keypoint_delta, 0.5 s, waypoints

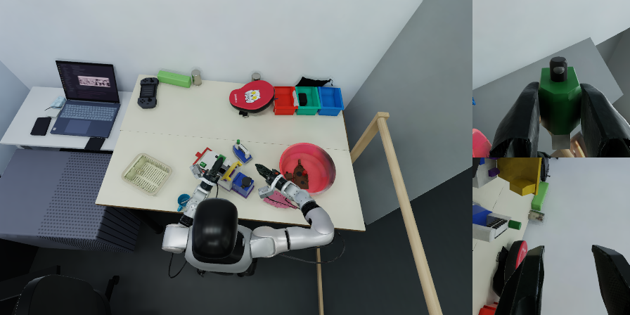R 105 898 430, -73 15 66, -24 -97 -5, 33. L -44 855 445, 48 -51 72, -5 -83 -55, 24. Camera 1083, 2 88 47, 100 -2 0

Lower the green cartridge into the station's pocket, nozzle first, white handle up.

R444495528441440443457445388 L500500500501511508499489493
